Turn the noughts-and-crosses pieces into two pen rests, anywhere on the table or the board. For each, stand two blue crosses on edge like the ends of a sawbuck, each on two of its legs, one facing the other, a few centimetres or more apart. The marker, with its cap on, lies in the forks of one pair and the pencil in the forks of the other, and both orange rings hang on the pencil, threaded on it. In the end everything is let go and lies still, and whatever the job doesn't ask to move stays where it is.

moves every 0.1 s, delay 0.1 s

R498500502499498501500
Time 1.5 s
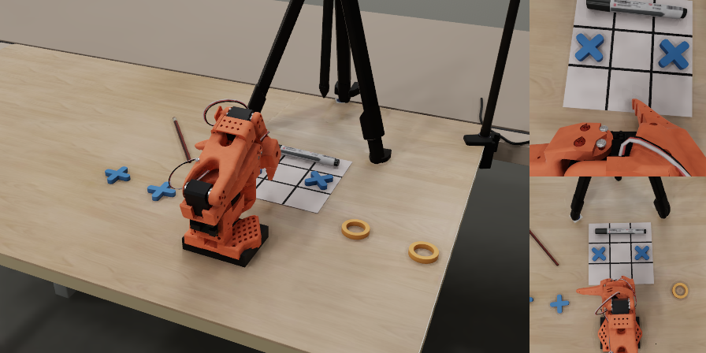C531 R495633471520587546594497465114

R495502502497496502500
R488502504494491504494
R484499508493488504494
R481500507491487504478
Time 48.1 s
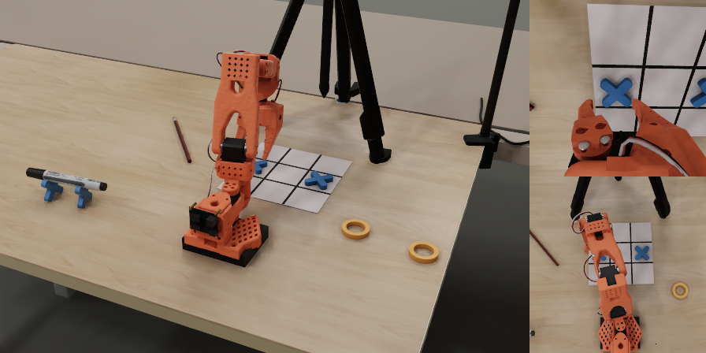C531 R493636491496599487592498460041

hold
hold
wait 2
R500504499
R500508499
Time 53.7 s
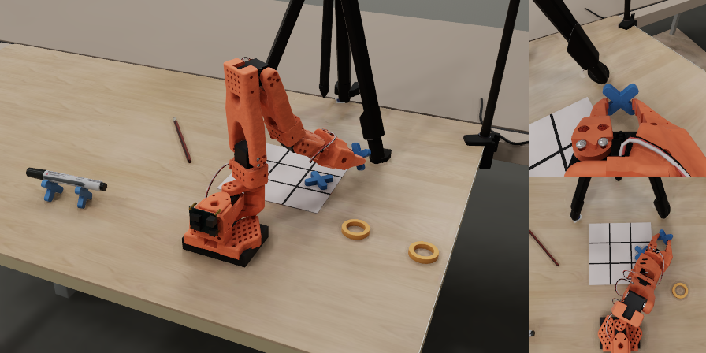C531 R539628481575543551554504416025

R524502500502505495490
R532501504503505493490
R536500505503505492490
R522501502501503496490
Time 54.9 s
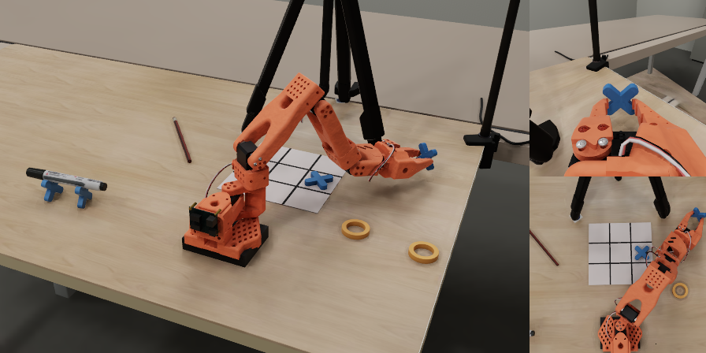C531 R566632486587518545545502411025

R506509498500501497490
R505506498501501497490
R504507497
R502509497
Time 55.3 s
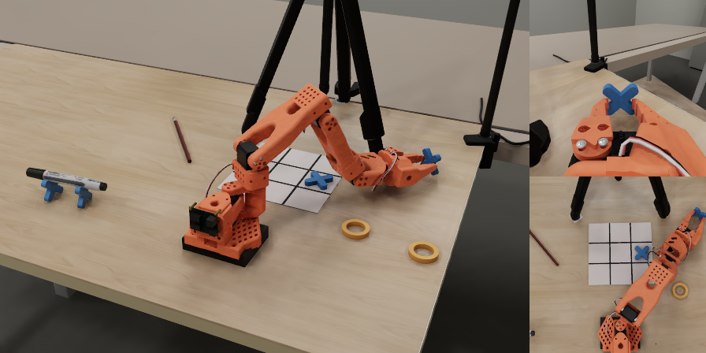C531 R567635486588515545545501411025

R501509496
R502507496
R502504496
R500504496
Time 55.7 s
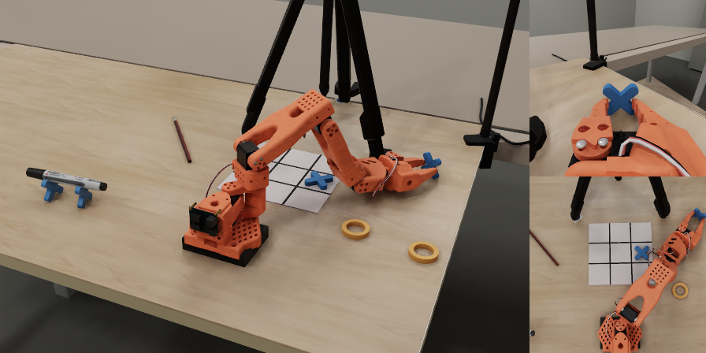C531 R568636486588513545545501411025

R500504496
R501504496
R501504496
R500504497
R500503497
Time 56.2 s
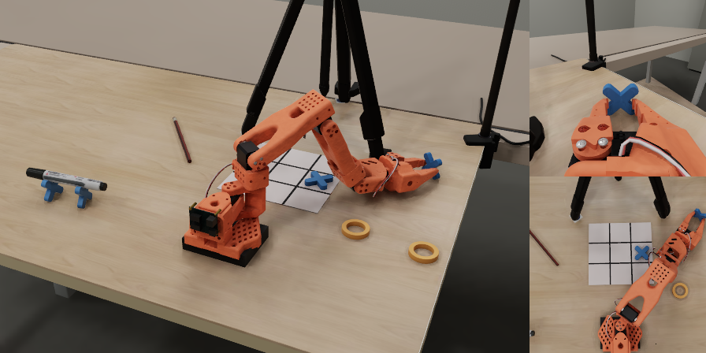C531 R568636486589513544545501411025

R500503499
R500502499
hold
hold
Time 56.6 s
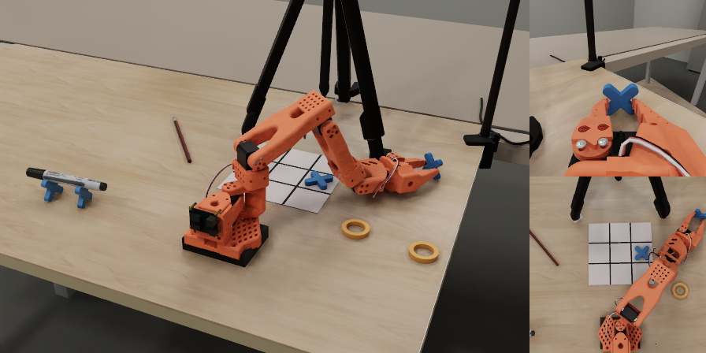C531 R568636486589512544544501410025

R500500500500500500514
R500500500500500500509
R500500498500500500521
R501498498500501500515
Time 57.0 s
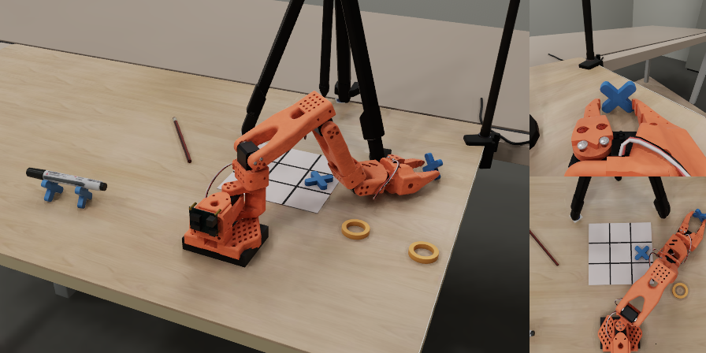C531 R568637485589513543544501410038

R503499497500501500510
R504497496500502499500
R499497496
R495496497
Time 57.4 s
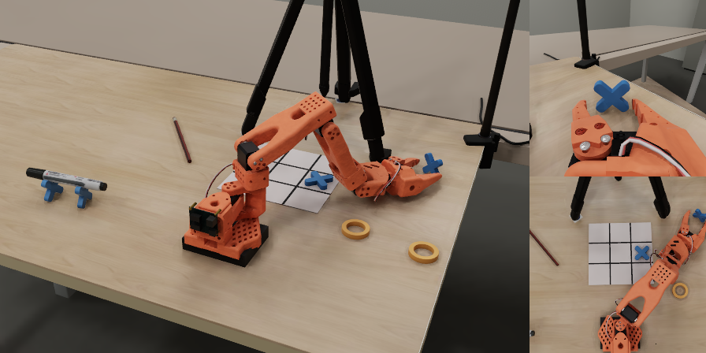C531 R569637483590513542542500409048

R485495494500500500500
R477494490499499502500
R472491490497499504500
R469489491496498505500
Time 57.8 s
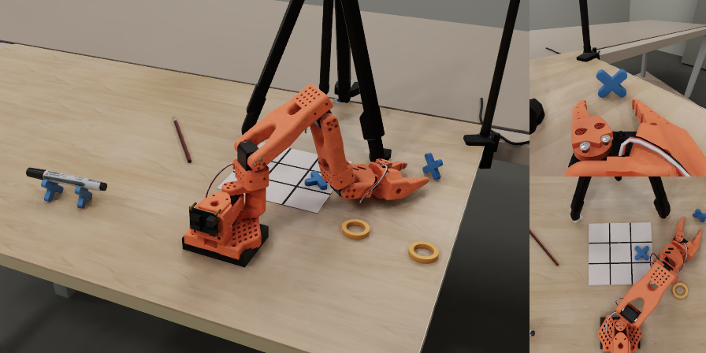C531 R560637479589519541542500409048

R471489493496497505500
R471490495493496508500
R468489498490494512500
R474491502490493513500
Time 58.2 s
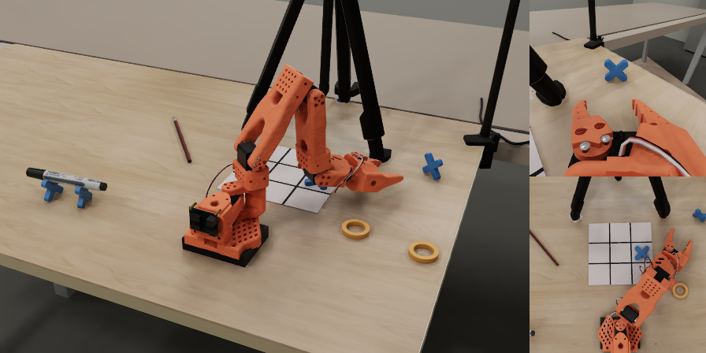C531 R547633475583536542546496411048

R482492505490493511500
R488493508490492511500
R491495510490492511500
R493494511490492510500
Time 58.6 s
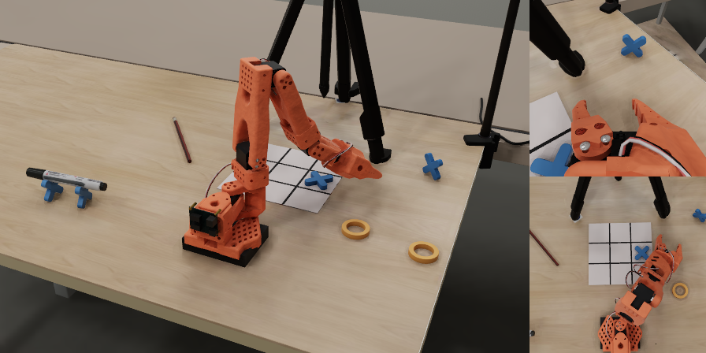C531 R540635476567562540555493417048

R495491512491492510500
R493492511491492510496
R492493510491492509500
R490494508490492510500
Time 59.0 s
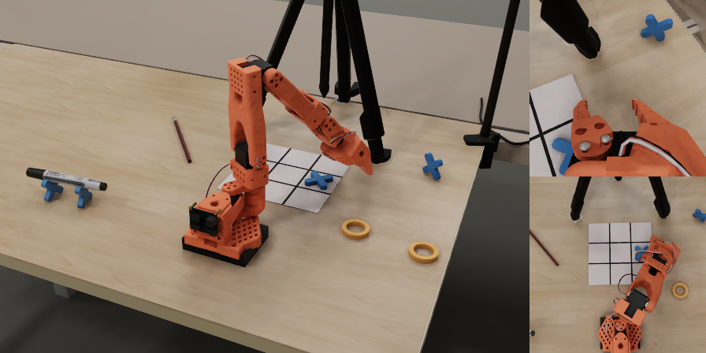C531 R537634479549580534565492425045

R489495507490491510500
R488495506490491510500
R486497504489492511500
R486497504490492511500
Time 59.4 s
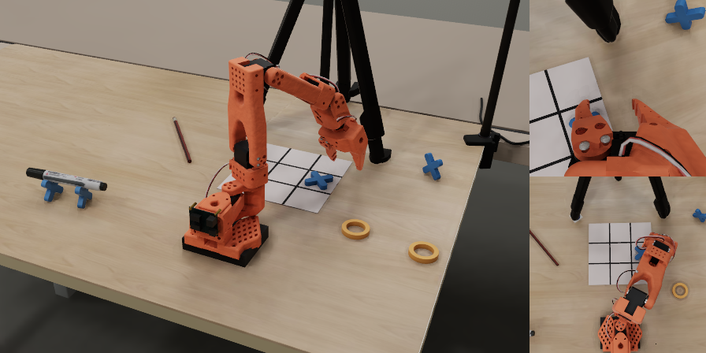C531 R531633480530592524574493434045

R486497503489491511500
R485497502489491511500
R485497501489491511500
R485496500490491511500
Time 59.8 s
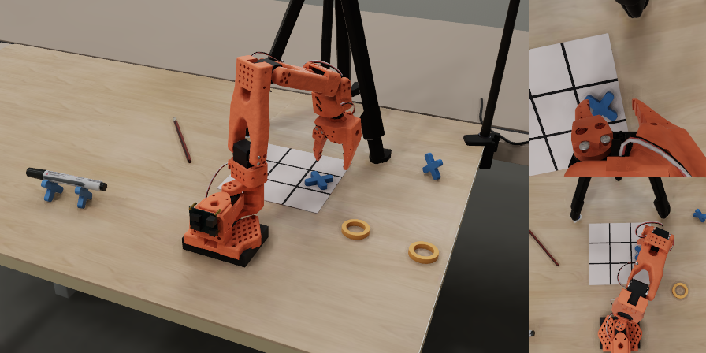C531 R525633479509599509583498444045

R487497499491493509500
R491498501494495506500
R495502502496496504500
R497504502497496503500
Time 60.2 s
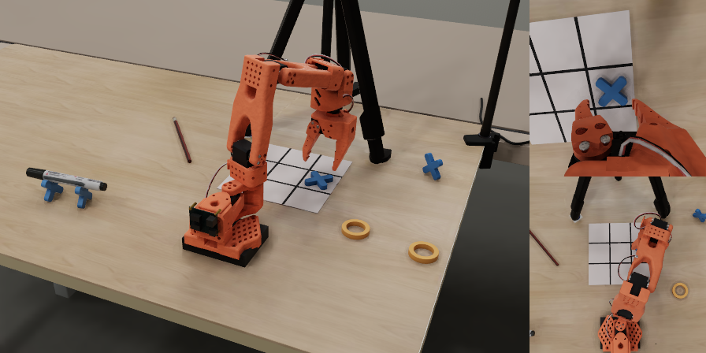C531 R521634479497600499586502449045

R497504502496497504500
R498504502496497504500
R498505502497497503500
R497505502497498503500
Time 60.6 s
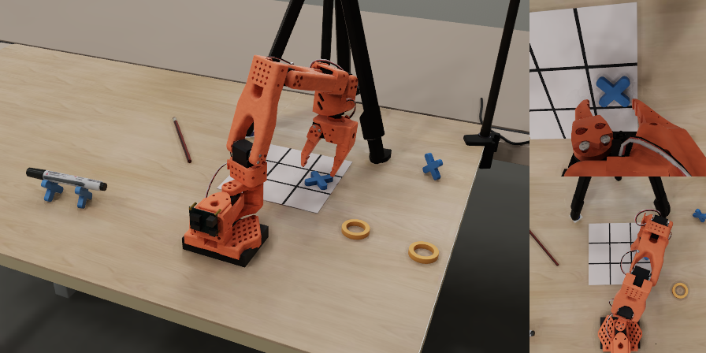C531 R520636478490599492587505451045

R498501502
R499499503
R500498503
R500498503
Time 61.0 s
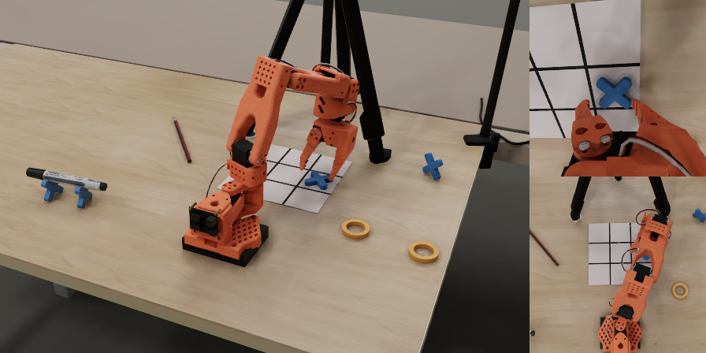C531 R520637478488599490587506451045

R499498503
R499498503
R500498502
R500498501
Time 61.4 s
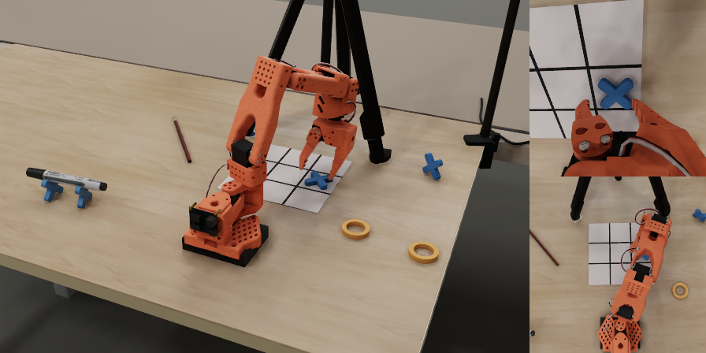C531 R520637478488599490588506452045

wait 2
R500504500
R499508500
R499511499
R499512499
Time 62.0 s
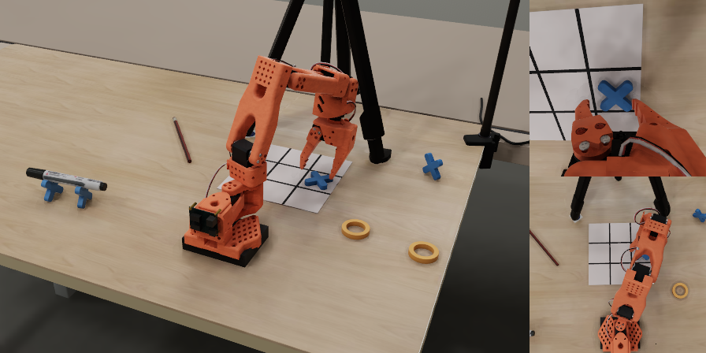C531 R521638479490599492588505453045

R498508499500499500489
R497503500501498499489
R496502501500498500481
R495501501500498500486
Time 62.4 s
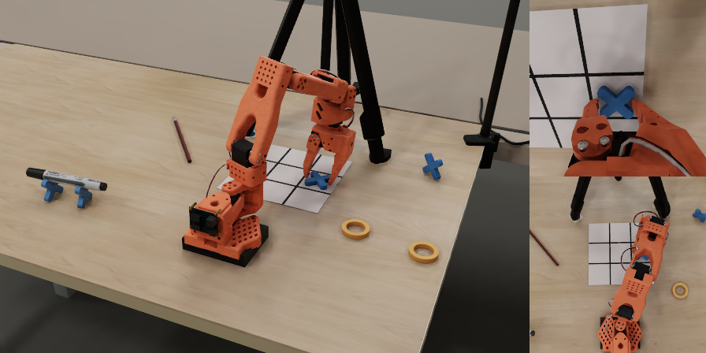C531 R520640480490599492589505454030

R496501500499499501483
R498502499499500501487
R499501499500500500488
R499501499500500500488
